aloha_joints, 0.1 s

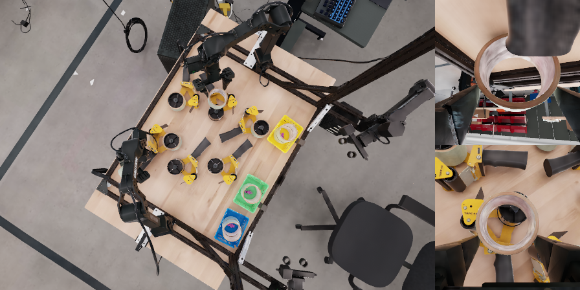R joints -39 89 64 -60 -28 86, 113 -190 127, -31 36 -88, 57 81 13, 77. L joints 45 117 78 -75 -40 54, 277 332 73, 24 67 -70, -95 32 -1, 79. Camera -53 80 1090, 4 -7 -100, -86 -51 0
[0.779, 2.046, 1.360, -1.311, -0.692, 0.946, 0.99, -0.684, 1.555, 1.123, -1.052, -0.487, 1.499, 0.96]

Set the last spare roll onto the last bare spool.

[0.779, 2.046, 1.360, -1.311, -0.692, 0.946, 0.48, -0.676, 1.653, 1.110, -0.958, -0.633, 1.625, 0.47]
